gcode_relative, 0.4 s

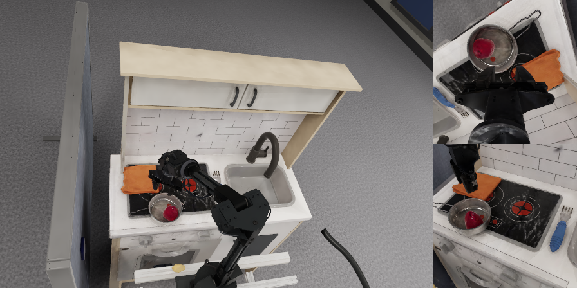R 273 104 164, 4 0 -100, 47 88 2, 33. Camera -208 243 943, 61 -31 -73, -18 -95 25

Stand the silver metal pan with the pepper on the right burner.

G91 G1 X-2.1 Y11.7 Z-11.9 A-0.1 B0.7 C-0.9 S32.9
